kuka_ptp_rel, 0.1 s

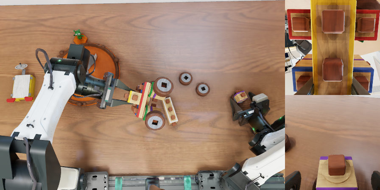R joints -45 122 13 77 -61 -30, 293 -339 38, 91 32 -25, 33 -94 1, 75. L joints -9 91 66 -67 68 -69, 244 66 222, -12 -91 -39, 92 -25 29, 31. Camera 23 33 887, 32 0 -95, -1 -100 0

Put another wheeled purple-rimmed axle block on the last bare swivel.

R: PTP_REL {A1 -0.11, A2 0.00, A3 -0.01, A4 -0.08, A5 -0.08, A6 -0.11}
R: GRIP(75.6)
L: GRIP(0.0)
